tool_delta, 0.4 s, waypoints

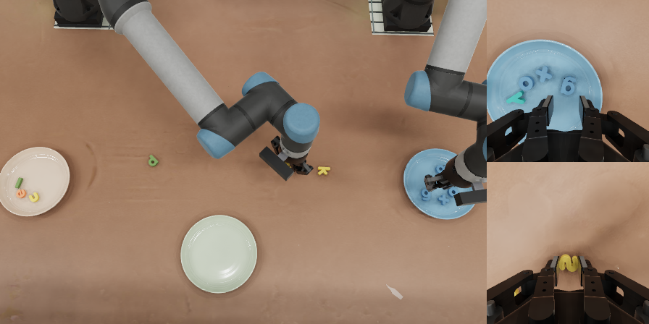R 111 1031 343, 0 100 0, -71 0 71, 23. L 485 969 262, 0 100 0, -99 0 -13, 33. Camera 1055, -1 95 32, 100 2 0

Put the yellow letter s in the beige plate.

R500498472501500499477 L500500500500500500501
